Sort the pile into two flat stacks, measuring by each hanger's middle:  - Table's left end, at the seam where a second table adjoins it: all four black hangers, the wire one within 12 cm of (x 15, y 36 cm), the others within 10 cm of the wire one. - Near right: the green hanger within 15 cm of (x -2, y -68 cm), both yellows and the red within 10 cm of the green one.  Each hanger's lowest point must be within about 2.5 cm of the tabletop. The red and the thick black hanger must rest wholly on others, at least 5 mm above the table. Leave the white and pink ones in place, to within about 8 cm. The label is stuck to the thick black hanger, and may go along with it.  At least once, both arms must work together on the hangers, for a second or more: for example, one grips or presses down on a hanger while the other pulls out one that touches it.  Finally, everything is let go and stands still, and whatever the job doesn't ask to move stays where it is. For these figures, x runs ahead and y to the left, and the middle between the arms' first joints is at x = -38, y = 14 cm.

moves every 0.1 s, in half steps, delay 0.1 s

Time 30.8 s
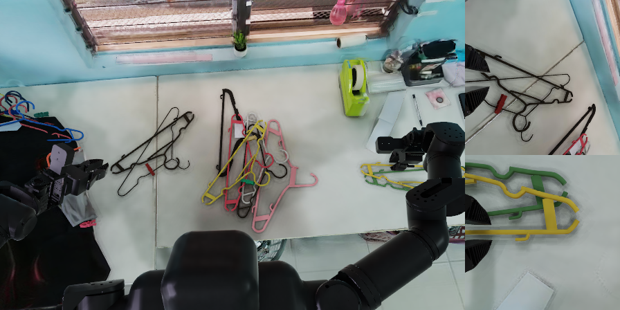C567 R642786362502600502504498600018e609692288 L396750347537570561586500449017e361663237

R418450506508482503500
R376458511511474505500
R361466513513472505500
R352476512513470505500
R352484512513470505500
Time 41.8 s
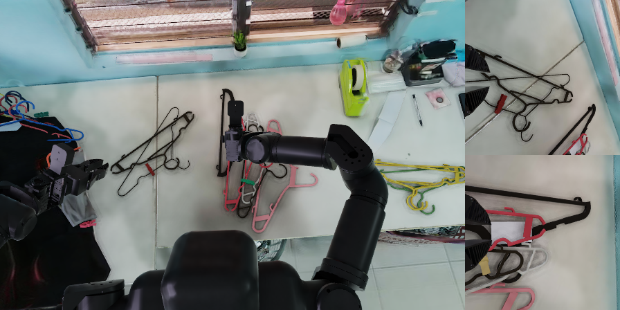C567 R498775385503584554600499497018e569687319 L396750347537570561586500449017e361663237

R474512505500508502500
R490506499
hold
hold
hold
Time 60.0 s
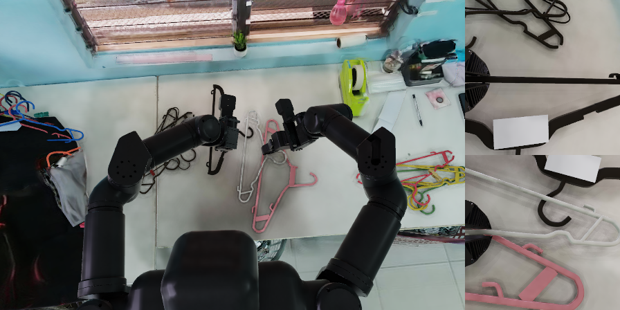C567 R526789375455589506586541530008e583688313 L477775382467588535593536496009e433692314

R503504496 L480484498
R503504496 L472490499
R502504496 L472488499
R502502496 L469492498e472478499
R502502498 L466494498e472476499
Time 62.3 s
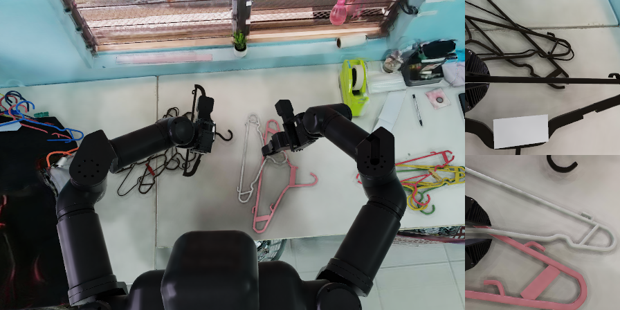C567 R528789373457590504587540530018e585687312 L454773378476590537594530488009e408686308

R507418473 L365500468495530474492
R496398448 L363500464493532473492
R490412449 L363502464493532475492
R485432462 L363502466495530474492
R488460481 L413530478496516484492e451500448
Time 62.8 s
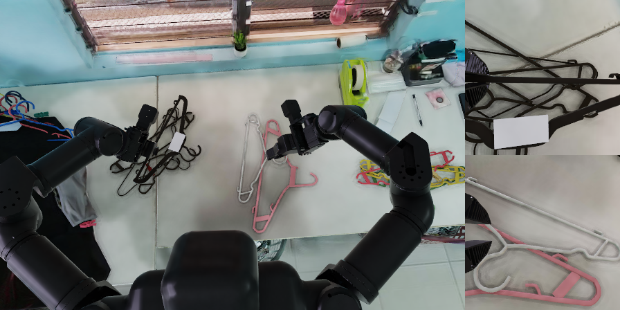C567 R530772362457590504587540530019e595680305 L420774370510593534590506458009e380683292

R490478499 L458560487497504494492e486514486
R493486507 L493560489
R493486509 L495544493
R493488509 L502522498500500500514
R495492505 L502508496500500500510
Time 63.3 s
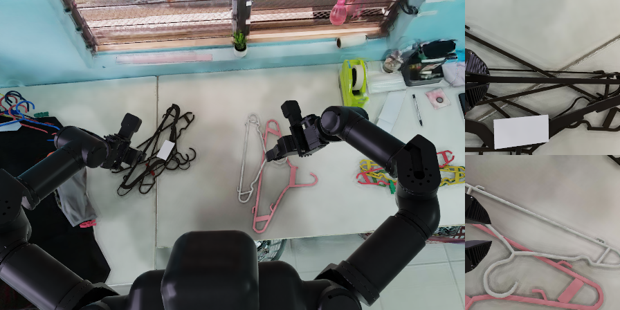C567 R529770362456590505586540530019e597679303 L415784370513593534590503456010e375685287

R498494502 L499506494498500500508
R498496502 L498504496
L498504496
L500504496
L500504496
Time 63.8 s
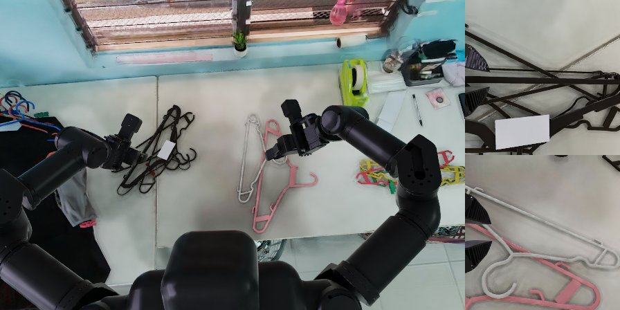C567 R529769362456590505586541530019e597678303 L414784369513593533590503456018e375685287

hold
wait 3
L500484496
L497468492
L501442478
L507428461
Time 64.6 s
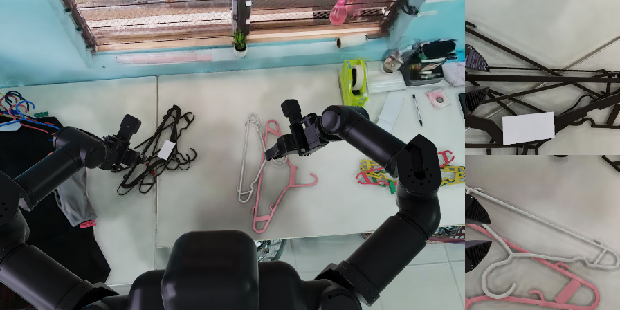C567 R529769362456590505586541530019e597678303 L414780365512594532590503456018e373683283

L514426446
L517430438
L514446450
L512460468
L506478487
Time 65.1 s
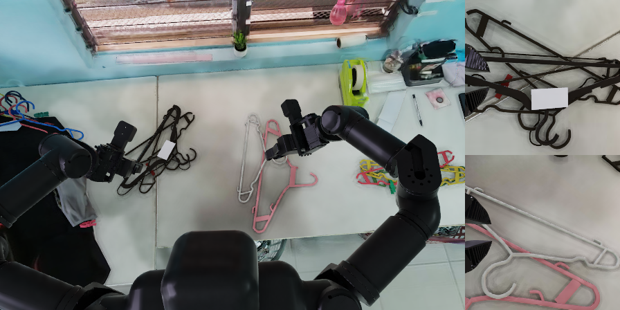C567 R529769362456590505586541530019e597678303 L417766352513594532590503456018e367679274

L502490500
L498494502
L500494502
L500494504
L500496504
L500496502
hold
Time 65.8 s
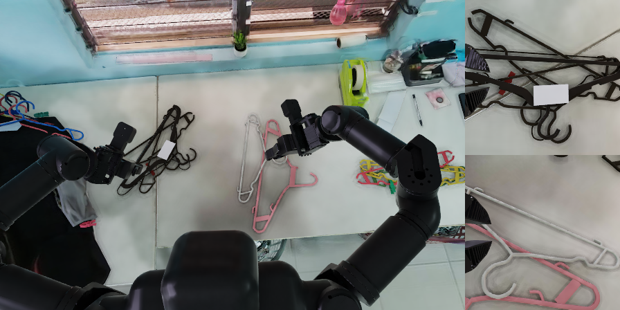C567 R529769362456590505586541530019e597678303 L417765351513594533590503456018e366679272

hold
hold
hold
hold
hold
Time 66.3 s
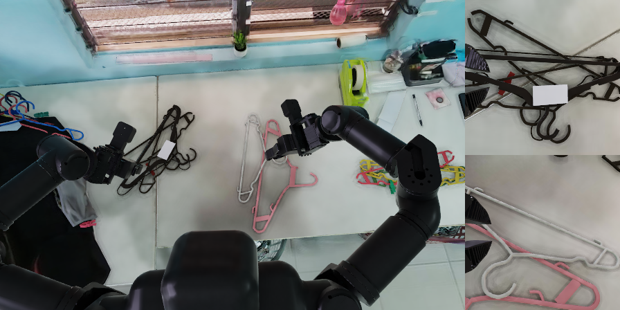C567 R529769362456590505586541530019e597678303 L417765351513594533590503456018e366679272

hold
hold
hold
hold
hold
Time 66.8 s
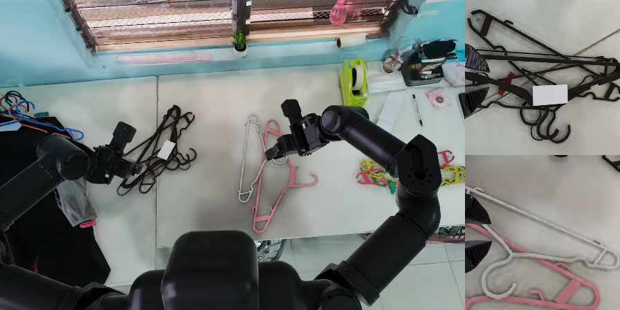C567 R529769362456590505586541530019e597678303 L417765351513594533590503456018e366679272

hold
hold
hold
hold
hold
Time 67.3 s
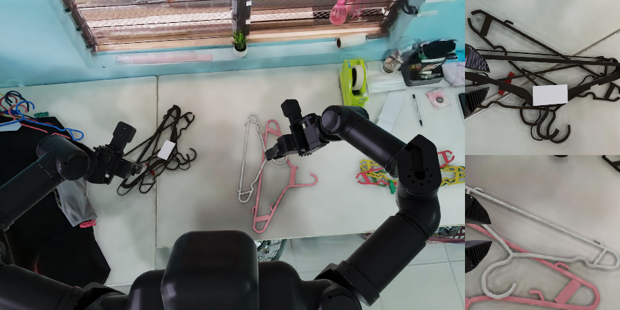C567 R529769362456590505586541530019e597678303 L417765351513594533590503456018e366679272

done
